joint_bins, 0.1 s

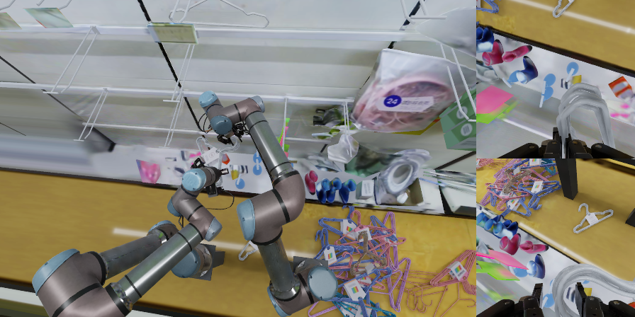R joints 119 -47 48 -75 -103 2, 581 136 865, -13 -32 -94, -51 83 -22, 40. L joints 54 -115 139 -138 -81 -51, 407 192 871, 42 -12 -90, -24 94 -24, 5. Camera 81 -13 1883, 37 12 -92, 12 -99 -8

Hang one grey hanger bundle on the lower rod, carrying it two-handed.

128 128 129 127 128 128 116 128 128 128 128 128 128 0
